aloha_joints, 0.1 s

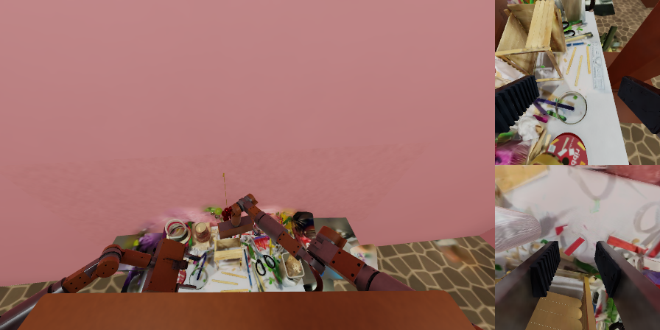R joints 144 -113 -134 -25 22 72 22, 467 56 25, 11 6 -99, 29 -96 -3, 38. L joints -81 -54 129 -126 -51 59 46, 271 199 136, 3 -71 -71, -100 -4 0, 88. Torso joints 90. Base. Camera 55 1 871, 75 -1 -66, -1 -100 1
[-1.406, -0.936, 2.252, -2.192, -0.896, 1.033, 0.801, 1.00, 2.512, -1.972, -2.333, -0.430, 0.388, 1.264, 0.391, 0.44, 0.090, 0.000, 0.000, 0.000]

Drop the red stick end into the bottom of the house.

[-1.406, -0.936, 2.252, -2.192, -0.896, 1.033, 0.801, 1.00, 2.531, -1.993, -2.337, -0.382, 0.384, 1.249, 0.395, 0.44, 0.090, 0.000, 0.000, 0.001]
